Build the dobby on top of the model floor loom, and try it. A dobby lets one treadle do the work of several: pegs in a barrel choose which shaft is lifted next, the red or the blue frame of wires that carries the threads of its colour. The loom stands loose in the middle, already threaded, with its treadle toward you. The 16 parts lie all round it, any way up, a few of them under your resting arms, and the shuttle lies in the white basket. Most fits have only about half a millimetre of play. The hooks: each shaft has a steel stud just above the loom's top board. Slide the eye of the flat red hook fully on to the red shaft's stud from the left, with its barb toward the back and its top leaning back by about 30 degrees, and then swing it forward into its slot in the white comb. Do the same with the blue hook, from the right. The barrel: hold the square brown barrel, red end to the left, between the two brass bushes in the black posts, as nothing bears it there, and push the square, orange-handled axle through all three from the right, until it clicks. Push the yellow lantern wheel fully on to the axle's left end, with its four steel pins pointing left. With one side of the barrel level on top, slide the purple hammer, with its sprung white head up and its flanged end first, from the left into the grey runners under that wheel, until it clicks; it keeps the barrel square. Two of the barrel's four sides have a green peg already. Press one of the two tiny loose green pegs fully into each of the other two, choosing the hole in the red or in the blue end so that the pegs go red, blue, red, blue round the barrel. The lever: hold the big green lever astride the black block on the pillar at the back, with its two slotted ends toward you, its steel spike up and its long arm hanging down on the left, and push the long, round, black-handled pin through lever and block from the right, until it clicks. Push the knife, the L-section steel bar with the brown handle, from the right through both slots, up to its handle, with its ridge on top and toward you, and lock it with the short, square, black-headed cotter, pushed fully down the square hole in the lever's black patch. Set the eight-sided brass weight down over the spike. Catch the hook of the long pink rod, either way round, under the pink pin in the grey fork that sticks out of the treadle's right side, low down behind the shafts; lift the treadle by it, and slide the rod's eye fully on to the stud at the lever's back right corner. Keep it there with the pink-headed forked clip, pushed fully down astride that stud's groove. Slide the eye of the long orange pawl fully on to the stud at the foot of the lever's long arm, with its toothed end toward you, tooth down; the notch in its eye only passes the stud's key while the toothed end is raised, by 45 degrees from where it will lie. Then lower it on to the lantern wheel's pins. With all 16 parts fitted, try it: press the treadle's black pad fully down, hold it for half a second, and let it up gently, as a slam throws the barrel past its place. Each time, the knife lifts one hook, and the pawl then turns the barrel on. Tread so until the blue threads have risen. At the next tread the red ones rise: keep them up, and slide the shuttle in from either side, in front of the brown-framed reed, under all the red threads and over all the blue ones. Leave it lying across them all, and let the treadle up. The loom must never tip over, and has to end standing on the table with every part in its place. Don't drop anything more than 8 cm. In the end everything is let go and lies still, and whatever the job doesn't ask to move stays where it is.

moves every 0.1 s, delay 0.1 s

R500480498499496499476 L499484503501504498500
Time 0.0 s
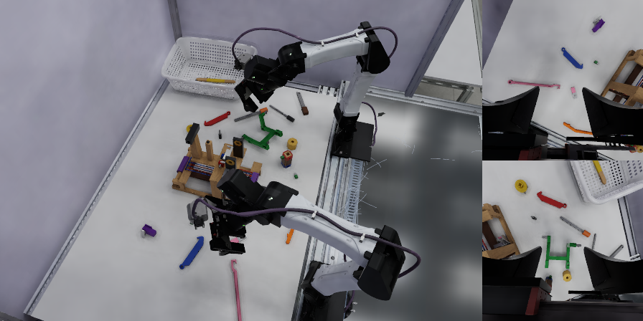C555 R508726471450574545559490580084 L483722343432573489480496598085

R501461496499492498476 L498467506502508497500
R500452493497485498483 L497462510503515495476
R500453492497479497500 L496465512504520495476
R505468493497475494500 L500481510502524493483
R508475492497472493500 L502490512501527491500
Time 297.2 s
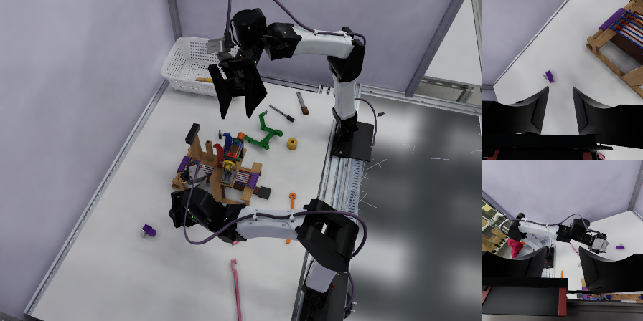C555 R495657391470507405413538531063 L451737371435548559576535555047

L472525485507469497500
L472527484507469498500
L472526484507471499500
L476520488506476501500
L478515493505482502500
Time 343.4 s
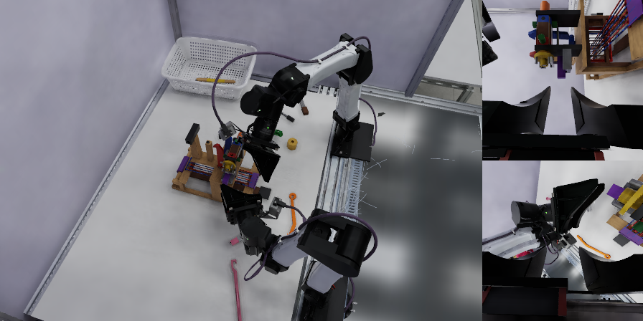C555 R513708381468568435486565575064 L487727383475503597500600497039

hold
hold
R506500513502506499478 L493498492500501497521
R512499527504511498478 L487496484500502494521
R515499536506514497485 L485494481500504492514
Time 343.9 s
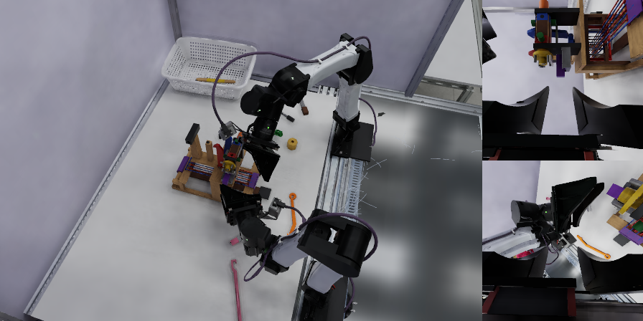C555 R514708382468569435487565575050 L486728381474504596501600496052

R513503543508516496500 L487488490501507489500
R508512547510517494500 L490486500501510485500
R506525549512518491500 L492487504501511482500
R505534550513517489500 L494488505501510480500
R505535549514516489500 L496491505500509478500
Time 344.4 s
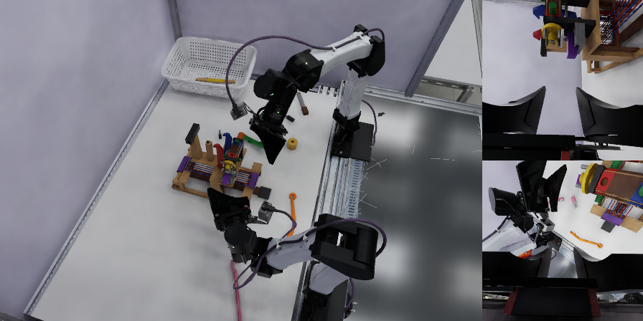C555 R518707395459573445500561580042 L479722376477506597510599497060

R505534550513515490500 L498491506500509477500
R505526538511511492500 L499493505500507481500
R506527538511511491500 L500492504501506481500
R506528539511511491500 L501491504501506480500
R506533546512513489500 L500486505501506479500
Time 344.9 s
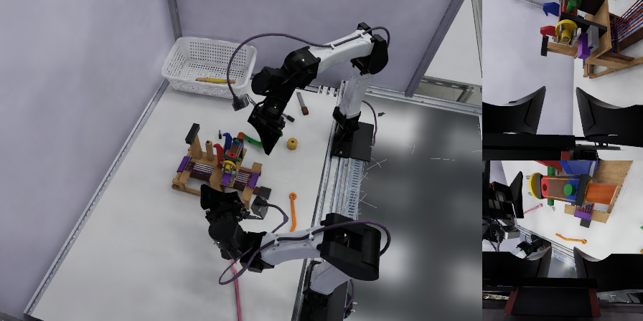C555 R517715409458581459517552584042 L476719377484510598529596495060

R507528538511510491500 L500485505501505484500
R507527538511510490500 L502486505501505483500
R508529538512510490500 L504488505501505481500
R509533545513511488500 L503484506501505480500
R510537550514512486500 L502481507501504479500
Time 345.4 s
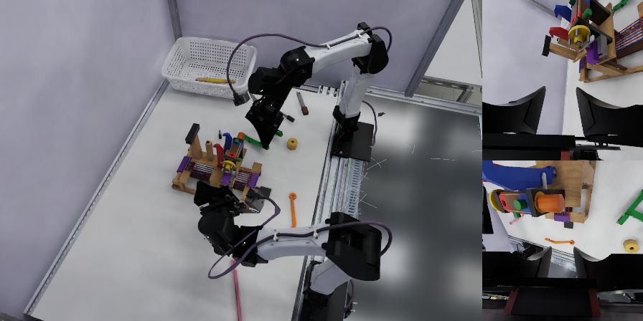C555 R517722421461587471531542585042 L475715378488512599544589495060

R510537551514512486500 L503483508501504477500
R511537547514511485500 L504486508500504477500
R511540546515510484500 L504489509500503476500
R509543546516510483500 L503491510500503475500
R510543543516509483500 L502495510500502475500
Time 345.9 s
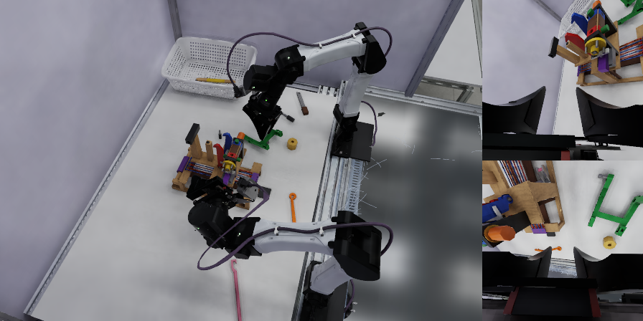C555 R516731437466593486549530582042 L474708379490513599560580495060

R506545540517510484500 L498499512500501474500
R502545538518510486500 L496502513500500474500
R500542533517509488500 L495503514499500476500
R497542528515508491500 L490505513500497477500
R496538521512506494500 L487505513500495479500
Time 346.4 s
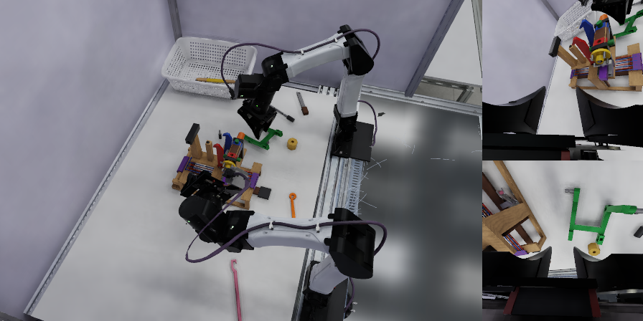C555 R515743448477597504560511579042 L472706381491515598577563497060

R495535517510505496500 L486507512500494481500
R497530514509505497500 L487504512501495486500
R499526513507504497500 L485500510502495490500
R502523512506504497500 L485498509503495492500
R504521512505503496500 L484497509504496493500
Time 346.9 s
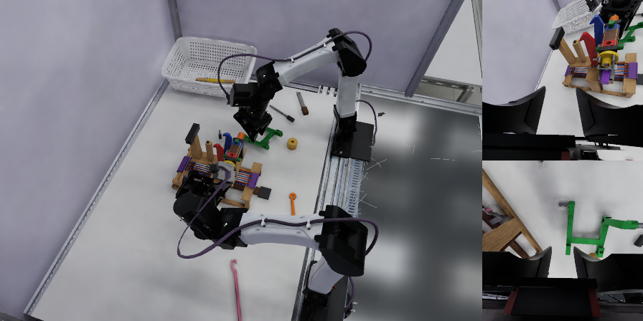C555 R511751451478597510563507577042 L468709382487518598588547503060

R505521512505503495500 L485497509504496494500
R506521511505502495500 L485497509504496495500
R507521511505502495500 L486497508504496496500
R508521510505502494500 L486498508504496496500
R508519510505502494500 L489499508503498497500
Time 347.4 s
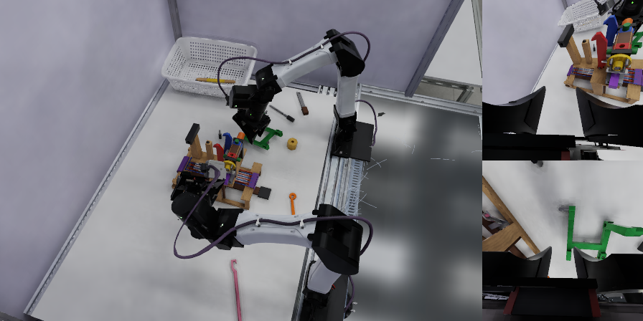C555 R510754451477597510564507577042 L464709382481516597590542511060

R508517510505502494500 L492501507502499497500
R509515510505502494500 L495501507
R509514510505502494500 L496500507
R510514510505502494500 L497500507
R509512509505502495500 L497500507
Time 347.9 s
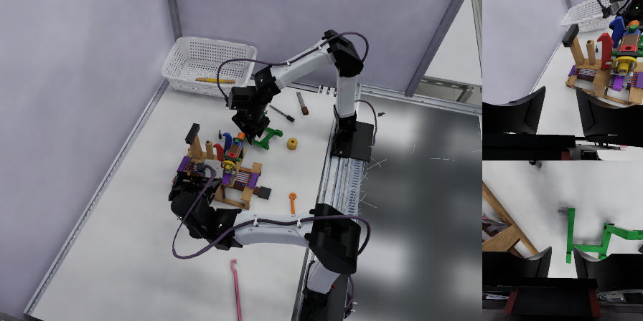C555 R510756452478597512564506577042 L462709382479515597591540513060

R508508506503501496500 L497500506
R504502503 L498497505
R502500501 L499495503
R502500500 L500494502
R502500500 L500497501
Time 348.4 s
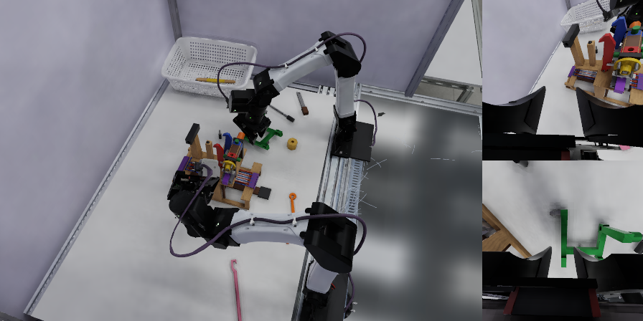C555 R511758454481597515565501576042 L461710384480514597591538513060

R502500500
R502499500
hold
hold
hold
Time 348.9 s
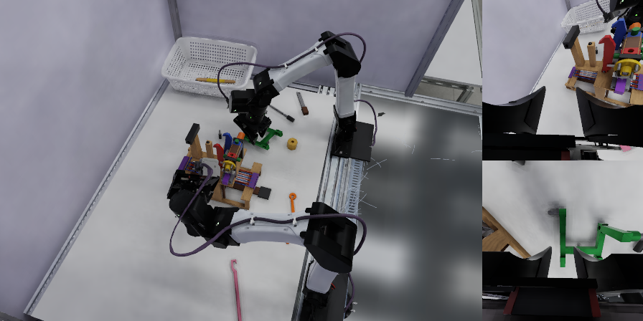C555 R512758454482597515565500576042 L461710384480514597591539513060

hold
R499499499
R498499499
R498499499
R498499499
R499499499
R499499499
hold
R499499499
hold
R497504501
R495509502500500501500
R494514503
R493517503
R495514502
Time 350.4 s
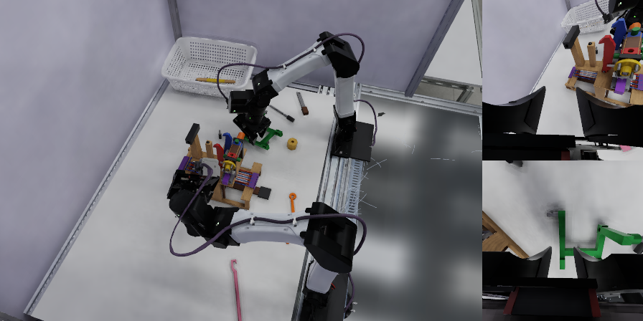C555 R511760455482597516566500575042 L461710384480514597591539513060

R497514502
R498513502
R499513502
R500513502
R500513501
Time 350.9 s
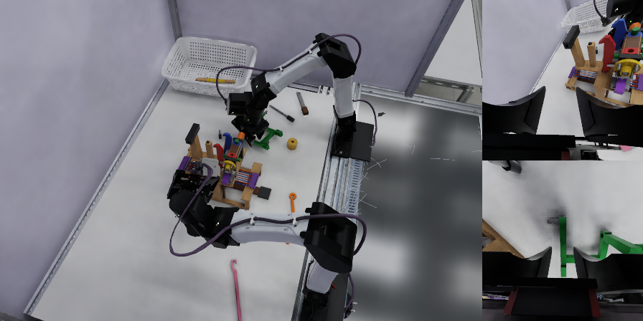C555 R510763455482597516567500575042 L461710384480514597591539513060

R500513501
R500513501
R500510501
R500508501
R501506500
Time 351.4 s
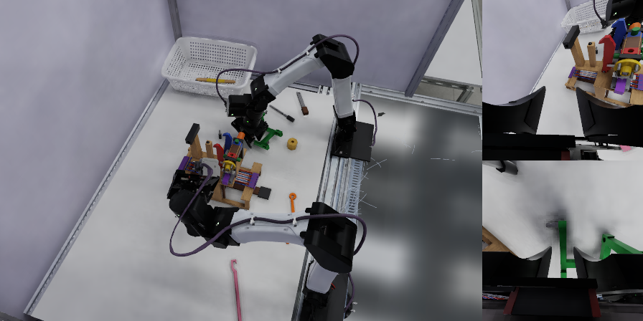C555 R510765456482597516567500574042 L461710384480514597591539513060

R501506500
R502506500
R502506500
R502505500
R501503500
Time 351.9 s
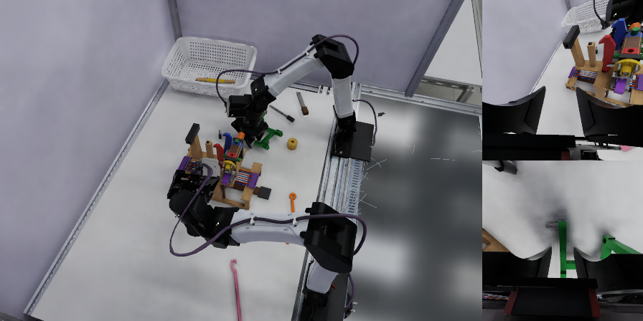C555 R510766456482597516566500575042 L461710384480514597591539513060

hold
hold
R500500500500500500460
R500500500500501500460
R501500500500501500473
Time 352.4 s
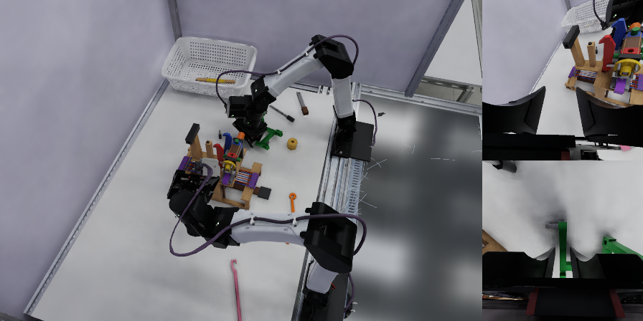C555 R510767456481597515565501576020 L461710384480514597591539513060

R501500500500501500489
R501500500500501500489
R500500500500501500489
R501497499 L510492505502499493478
R501493499 L521484511504497485478
R502487498 L529478515506496479485
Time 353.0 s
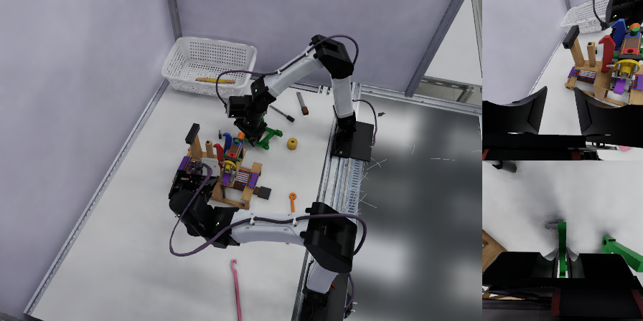C555 R510767456481597515565501576012 L462710385480514597592536513046

R502481499 L534472515508494476500
R501469498500500501490 L533475512508493473500
R499458498499501503490 L531482510507492470500
R496444495495501508490 L529490509507492469500
R493434492492501513490 L528495508506492468500
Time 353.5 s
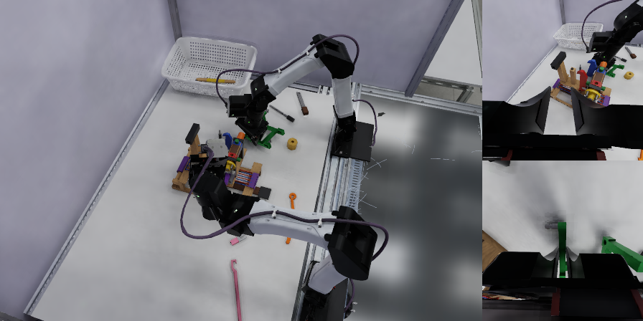C555 R511764456484598515565499576012 L474697391481510598598513518039

R494441492492501512490 L521500504505493474500
R495442489490500514490 L520499503505493475500
R495444488488501515490 L520498503506493475500
R496453489489501513490 L517499503505495478500
R495449487487501517490 L519496503506495477500
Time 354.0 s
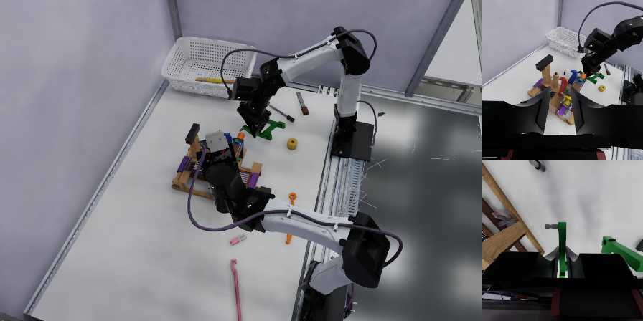C555 R510748452471595505564515576012 L484694394478509597596484523039

R494449484485501519490 L520495503506494476500
R493447482482501521490 L524494503507493473500
R491445480481502523490 L526493503508493471500
R487445478480501525490 L523493502508493470500
R485445477480501525490 L521495501508493470500
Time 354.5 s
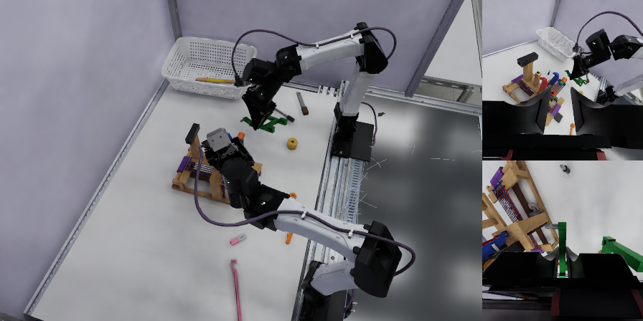C555 R510734448454588491560538571012 L493688396477506597588458523039

R483444476479501526490 L518497501508493469500
R482441476479501527490 L518497501508493469500
R481437474478501528490 L516496501509493470500
R481433473478500528490 L515496501509492470500
R481430472477499529490 L513496501509492470500
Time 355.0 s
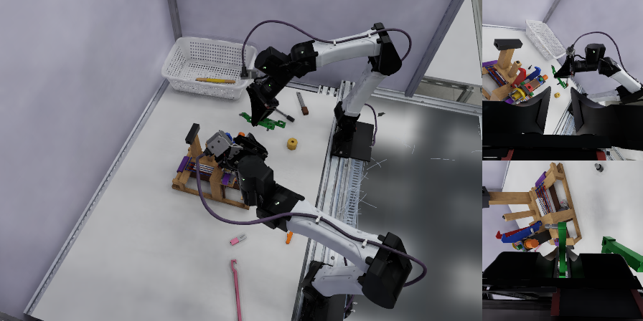C555 R508722441436573476550564559012 L502684397474505597568430522039

R482427472476499529490 L512496501510492470500
R486440478482499523490 L506499501507494478500
R487436477482498523490 L504500501507494478500
R489432475481497524490 L503499503507494478500
R491438477483497523490 L502500502506494482500
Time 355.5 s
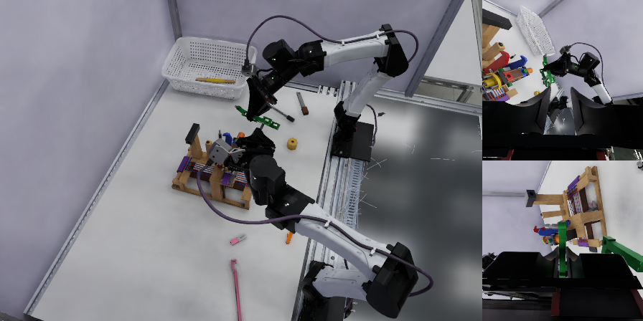C555 R504709436423554465538582543012 L507681398471503595545412517039

R494432476482496524490 L503499504507494481500
R495427475481496525490 L500499505507494480500
R496431478483496523490 L499500506507494482500
R499427477482496524490 L497501509506495484500
R501423476481496525490 L495502511506495486500
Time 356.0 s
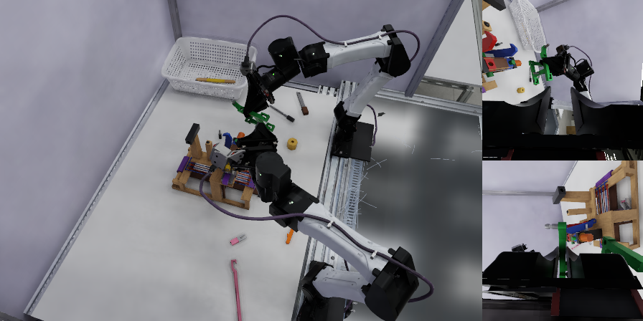C555 R501697430417536458525592529012 L509679400468503595524404512039

R503427478483496523490 L494502511505495489500
R505423478481496524490 L491503513504495492500
R507421481481496524490 L490503512503496495500
R509422482482497524490 L490501511503496497500
R511425484483497524490 L491499509503497499500
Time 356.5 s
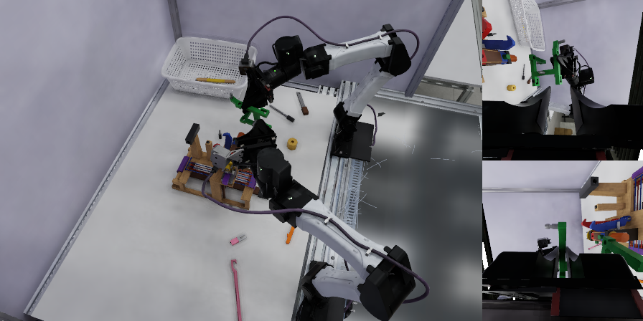C555 R500685423414518451513598514012 L509680403466506594512401510039

R512429487484498522490 L493495508504497501500
R512432491485498521490 L493494507504497502500
R512437494487499519490 L493493507504497502500
R512441495488499518490 L493493506504498502500
R513444496490499518490 L493493505504498502500
